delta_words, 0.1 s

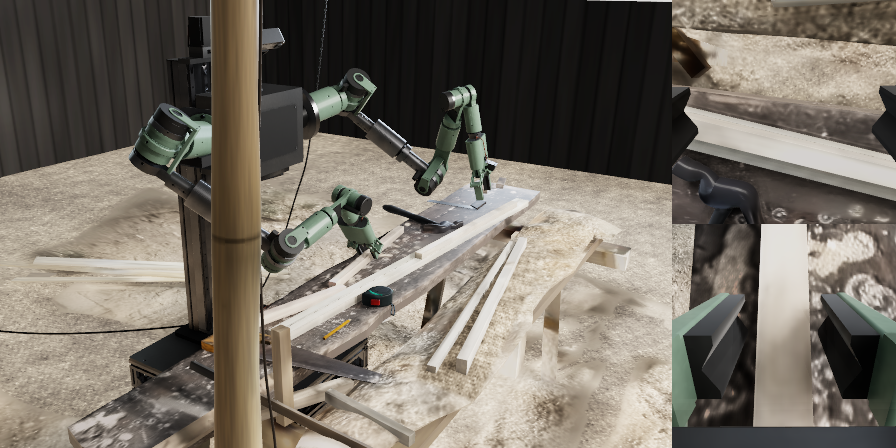R 103 830 2009, 28 77 58, 89 1 -45, 37. L 477 669 2104, 21 98 -2, -44 8 -89, 75. Camera 845, 0 34 94, 100 0 0

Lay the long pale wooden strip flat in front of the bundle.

R right 0 tipaway 0 close 37 L right 0
